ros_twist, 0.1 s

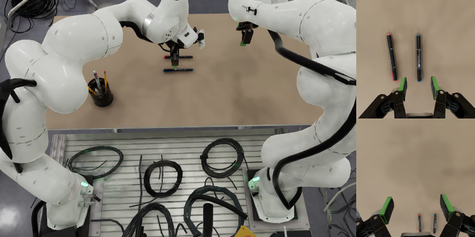R 554 -305 133, 0 0 -100, -100 0 0, 80. L 485 -26 77, 0 1 -100, -100 -1 0, 45. Camera -227 -4 1049, 41 -3 -91, -3 -100 1

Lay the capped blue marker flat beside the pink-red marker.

right_twist: {linear: {x: 0.000, y: 0.000, z: 0.000}, angular: {x: 0.00, y: 0.00, z: 0.00}}
right_gripper: {position: 0.080}
left_twist: {linear: {x: -0.002, y: 0.086, z: 0.115}, angular: {x: -0.05, y: -0.04, z: 0.02}}
left_gripper: {position: 0.080}
